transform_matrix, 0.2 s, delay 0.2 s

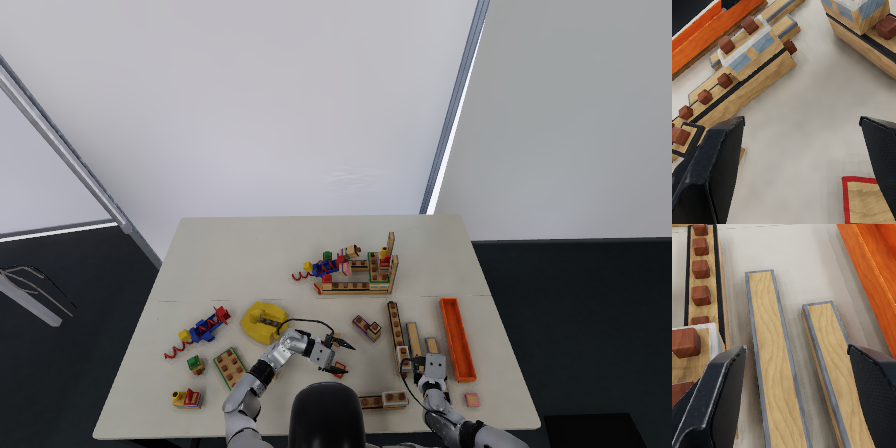R 263 -273 92, 87 -17 -46, -18 -98 4, 48. L 269 -55 92, -16 -90 -40, -79 36 -49, 58. Camera -64 -9 1015, 67 -3 -74, -4 -100 0
right matrix: 0.456 -0.176 0.872 0.263 -0.046 -0.984 -0.174 -0.273 0.889 0.039 -0.457 0.092; gripper: 0.048
left matrix: -0.586 -0.793 -0.164 0.269 -0.239 0.363 -0.901 -0.055 0.774 -0.489 -0.402 0.092; gripper: 0.058

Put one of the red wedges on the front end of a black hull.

right matrix: 0.437 -0.173 0.883 0.259 0.142 -0.956 -0.258 -0.328 0.888 0.238 -0.393 0.094; gripper: 0.047
left matrix: -0.458 -0.843 -0.282 0.258 -0.630 0.532 -0.566 -0.041 0.628 -0.082 -0.774 0.078; gripper: 0.059
